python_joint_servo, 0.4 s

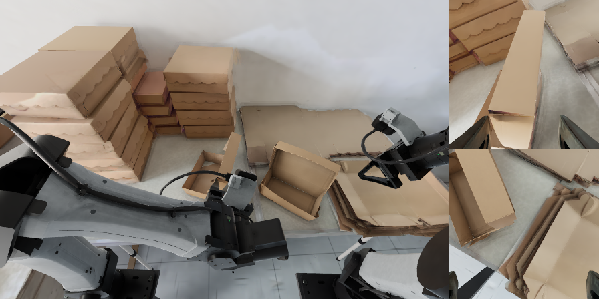R joints -39 71 70 -80 -28 -70, 216 -346 211, 40 28 -87, 56 -83 -1, 94. L joints -82 95 54 -37 -73 -55, 197 5 152, 96 6 -28, -5 -93 -37, 50. Camera -82 -12 572, 69 4 -72, 3 -100 -3
right.servo_j([-0.676, 1.239, 1.219, -1.400, -0.488, -1.225])
right.gripper.move(0.094)
left.servo_j([-1.440, 1.659, 0.936, -0.637, -1.281, -0.962])
left.gripper.move(0.050)

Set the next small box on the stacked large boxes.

left.servo_j([-1.366, 1.298, 0.951, -0.681, -1.049, -0.440])
